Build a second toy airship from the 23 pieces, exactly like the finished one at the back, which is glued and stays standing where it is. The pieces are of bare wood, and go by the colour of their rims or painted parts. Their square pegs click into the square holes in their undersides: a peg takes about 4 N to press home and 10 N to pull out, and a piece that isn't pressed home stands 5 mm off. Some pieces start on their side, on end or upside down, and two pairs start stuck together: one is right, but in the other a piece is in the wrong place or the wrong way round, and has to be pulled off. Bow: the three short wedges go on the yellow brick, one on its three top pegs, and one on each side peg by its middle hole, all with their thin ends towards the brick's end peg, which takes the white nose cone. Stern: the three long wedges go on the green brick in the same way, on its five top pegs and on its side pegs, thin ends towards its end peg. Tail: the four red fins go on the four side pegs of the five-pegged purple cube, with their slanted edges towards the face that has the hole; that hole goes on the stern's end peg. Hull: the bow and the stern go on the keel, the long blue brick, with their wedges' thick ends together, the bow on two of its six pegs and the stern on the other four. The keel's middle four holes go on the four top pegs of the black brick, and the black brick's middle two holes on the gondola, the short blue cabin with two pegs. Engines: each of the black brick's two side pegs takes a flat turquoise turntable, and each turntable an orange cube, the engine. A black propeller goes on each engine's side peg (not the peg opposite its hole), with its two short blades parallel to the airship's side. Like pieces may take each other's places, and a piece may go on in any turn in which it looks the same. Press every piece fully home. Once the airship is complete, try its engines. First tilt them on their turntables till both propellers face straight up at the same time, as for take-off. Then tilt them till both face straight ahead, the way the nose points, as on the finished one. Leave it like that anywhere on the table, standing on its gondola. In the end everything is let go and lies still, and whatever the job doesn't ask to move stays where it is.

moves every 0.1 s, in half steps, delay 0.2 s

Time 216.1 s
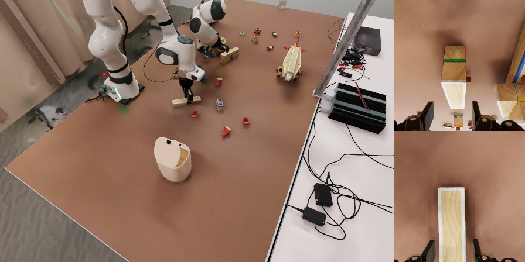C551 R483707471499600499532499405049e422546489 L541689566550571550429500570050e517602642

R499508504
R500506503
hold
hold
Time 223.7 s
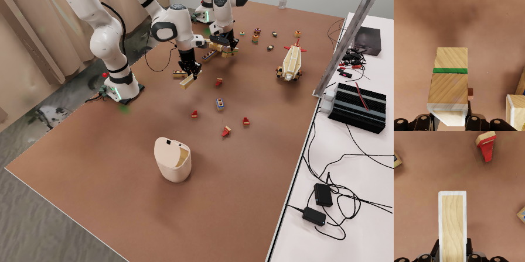C551 R491680489516599496585484449032e392541492 L549685562519594529418500557032e532577654

R525416584470410487490 L470480473459450562490
R528416583467412488490 L474476468460452563490
R532416581464412488490 L476474465461452566490
R537416580464414488490 L479470462462454567490
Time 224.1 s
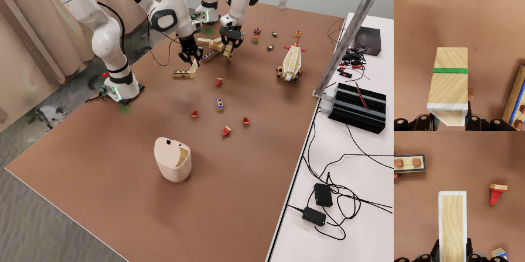C551 R496671503526596494597474496032e385541492 L546685556485599507409484537032e542571661

R543418580461414488490 L482470461466454569490
R546420579458416489490 L483468460470456570490
R548424576453418490490 L483468452470458573490
R548428576453418490490 L482470447472458574490
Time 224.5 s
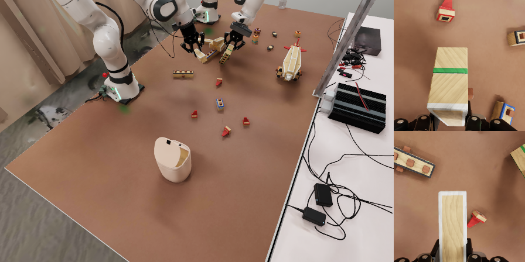C551 R500662516535593492585472544032e381542491 L543683550454587483412459523032e552570665

R554436575450420490490 L484470445474460575490
R558444576449420492490 L486468445475462576490
R573472570452432494490 L486460449478468569490
R585496566456442495490 L484450455482474561490
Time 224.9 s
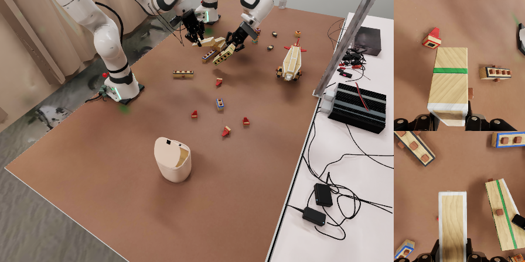C551 R505654529545589490555482581032e382542492 L540681545432563463428432516032e563574668

R580518543470464497490 L485440464486482545490
R573532522481482498490 L487432470490486530490
R561526506490492497490 L494432475493490520490
R552516497495498496490 L497436480495492514490
